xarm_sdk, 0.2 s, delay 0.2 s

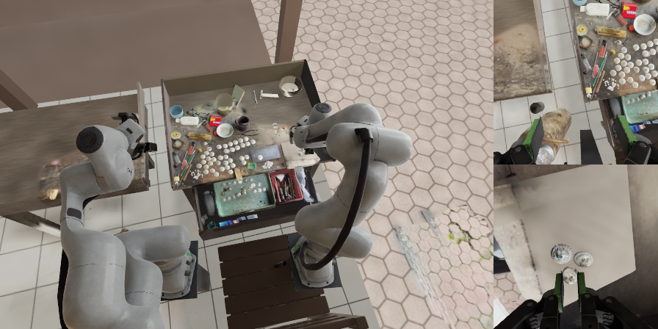R 495 -362 38, -1 2 -100, 100 -8 -1, 20. L 344 360 384, 46 0 -89, 0 -100 0, 88. Camera -196 -5 1238, 47 -3 -88, -7 -100 0
right.set_servo_cartesian([494.6, -362.4, 37.9, -179.6, -0.9, 85.4])
right.set_gripper_position(191)
left.set_servo_cartesian([343.7, 359.7, 384.3, 180.0, -27.3, 0.2])
left.set_gripper_position(850)

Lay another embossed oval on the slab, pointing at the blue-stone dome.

right.set_servo_cartesian([491.6, -365.7, 39.8, -180.0, -0.1, 85.3])
right.set_gripper_position(3)
